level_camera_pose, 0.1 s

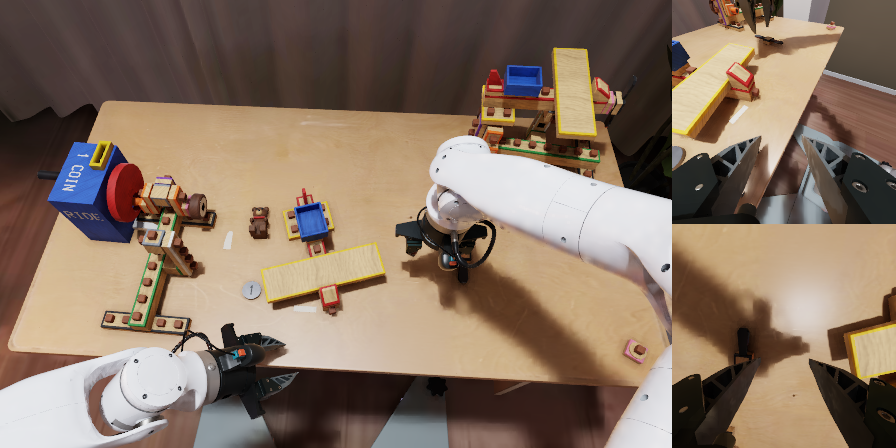R 175 756 340, 0 100 2, -100 0 3, 59. L -89 786 155, 65 70 30, 42 0 -91, 48. Camera 829, 0 88 47, 100 0 0
R544689335500600502400500503059 L478697289565570530542500409048

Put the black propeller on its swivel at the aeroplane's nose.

R549690337500600502400500506060 L478696289565570530542500409049
